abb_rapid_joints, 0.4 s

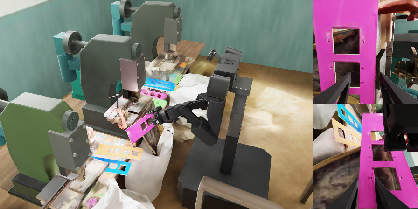R joints -13 -1 57 -96 52 19 26, 349 192 137, 69 68 -25, 43 -11 89, 27. L joints 3 4 10 131 55 64 -40, 395 258 199, 90 0 -45, 44 -11 89, 47. Camera -181 1524 1246, 32 -76 -56, -92 -38 0
T_ROB_R: MoveAbsJ [-12.8,-0.7,56.9,-96.0,52.2,19.2,25.6], vmax, fine, tool0;
T_ROB_R: g_MoveTo 26.7;
T_ROB_L: MoveAbsJ [2.7,3.8,9.8,130.8,54.9,64.0,-39.8], vmax, fine, tool0;
T_ROB_L: g_MoveTo 47.1;

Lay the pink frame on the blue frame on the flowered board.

T_ROB_R: g_MoveTo 0.0;
T_ROB_L: MoveAbsJ [3.4,3.4,10.7,128.7,56.8,62.1,-39.6], vmax, fine, tool0;
T_ROB_L: g_MoveTo 48.1;
